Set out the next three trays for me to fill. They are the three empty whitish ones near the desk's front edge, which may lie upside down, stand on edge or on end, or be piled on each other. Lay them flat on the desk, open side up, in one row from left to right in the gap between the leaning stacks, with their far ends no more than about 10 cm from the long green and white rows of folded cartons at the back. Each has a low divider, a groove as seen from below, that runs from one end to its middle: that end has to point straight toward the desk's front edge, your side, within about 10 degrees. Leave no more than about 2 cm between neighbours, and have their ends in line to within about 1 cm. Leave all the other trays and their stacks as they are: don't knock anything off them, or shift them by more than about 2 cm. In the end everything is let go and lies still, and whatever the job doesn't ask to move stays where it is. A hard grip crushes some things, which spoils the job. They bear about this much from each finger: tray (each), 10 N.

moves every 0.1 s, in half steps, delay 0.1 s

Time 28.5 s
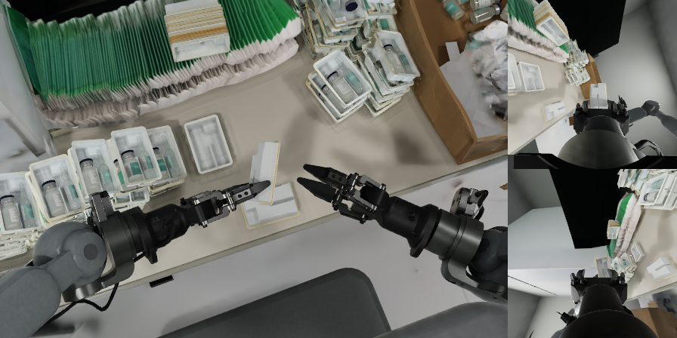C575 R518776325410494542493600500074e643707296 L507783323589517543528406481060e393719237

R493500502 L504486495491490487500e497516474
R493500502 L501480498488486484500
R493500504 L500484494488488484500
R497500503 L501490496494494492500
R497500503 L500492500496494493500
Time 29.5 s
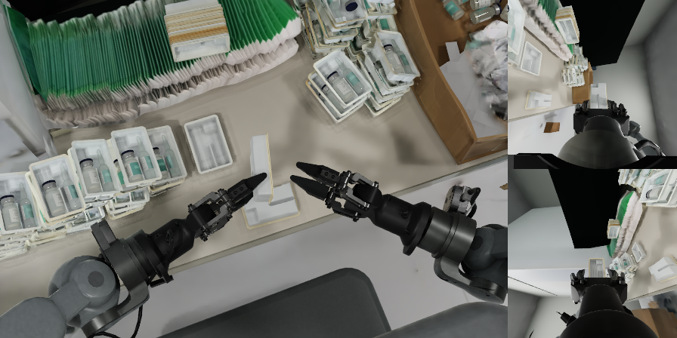C575 R516776326410494542493600500074e643709296 L507776322582506557508400499060e392723229

hold
hold
hold
R481500507
R467498513
R462494514
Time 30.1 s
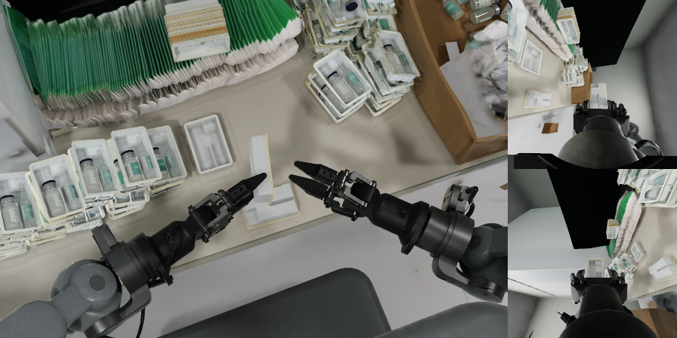C575 R514776326410494543494600499074e642709296 L507775322581506558507400500060e392723228

R469494512
R476496509
R481498509
R483498509e498514499
R485498508e499514496
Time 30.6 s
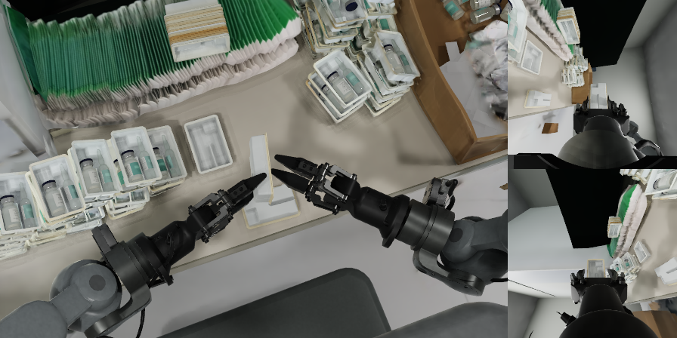C575 R508775329410494542493600500074e639712300 L507775322581506558507400500060e392723228

R493500504
R493502504498500499495
R488500505500500500495
R488498505499500502495
R493498504499500502495
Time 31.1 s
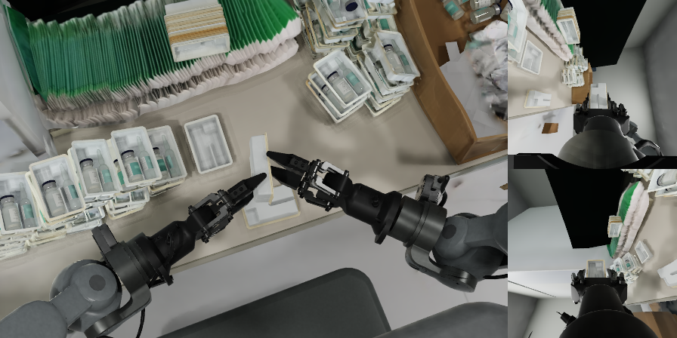C575 R505775330410494542493600499071e639713299 L507775322581506558507400500060e392723228

R497498503500500500495e502506494
R499498502500500500495e504506493
R501500502500502500495
R500502500500502500495
R500500500500500500495
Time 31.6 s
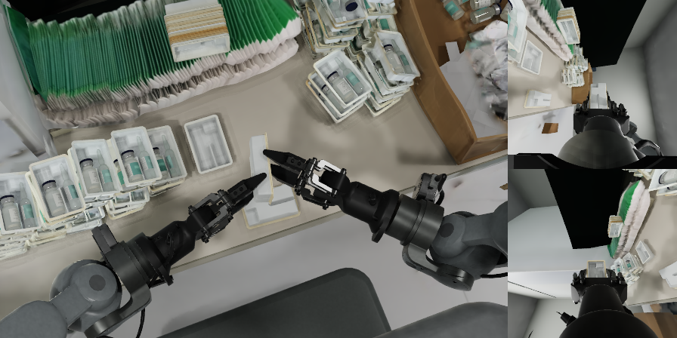C575 R505775330410494543493600499063e639714299 L507775322581506558507400500060e392723228

R499500498500500500495
hold
hold
hold
hold
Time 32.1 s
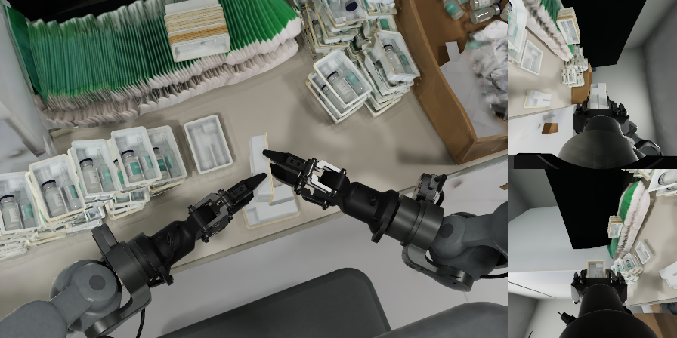C575 R505775330410494543493600499060e639714299 L507775322581506558507400500060e392723228

L500500500500500500516
L500500500500500500516
L500500500500500500511
hold
hold
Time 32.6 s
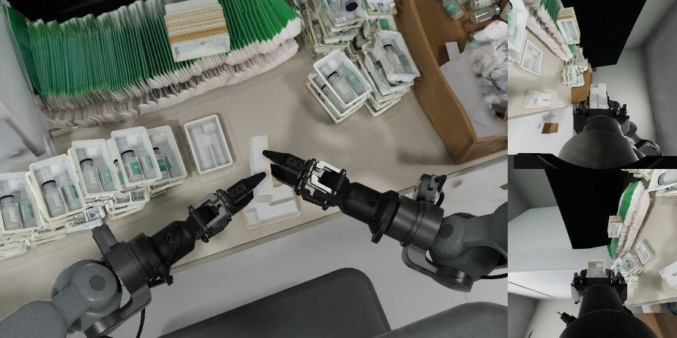C575 R505775330410494543493600499060e639714299 L507775322581506558507400500075e392723228

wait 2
L479498485
L459496471
L461502471505510510500
L475502480513518519500
R498514512505498485500 L479500494518520522500
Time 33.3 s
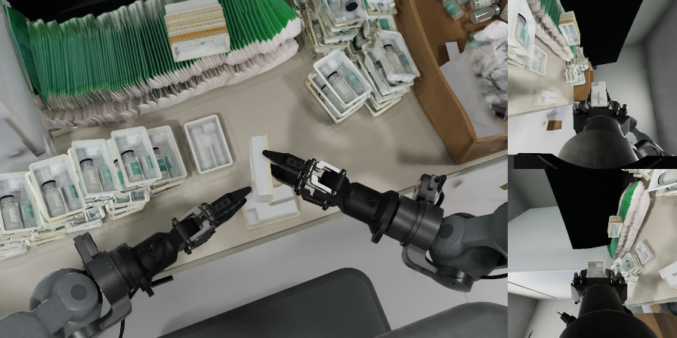C575 R505775330410494543493600499060e639714299 L501775317584508554512401497075e390719223

R495530524507496469500 L481506494517520526500
R498528535509498465500 L482506497517520526500
R498526535509498465500e514478490 L482508499520520525500e498490501
R496526532509496465500e511482493 L482512499520520525500e499494504
R498524535509496465500 L482510503517520526500
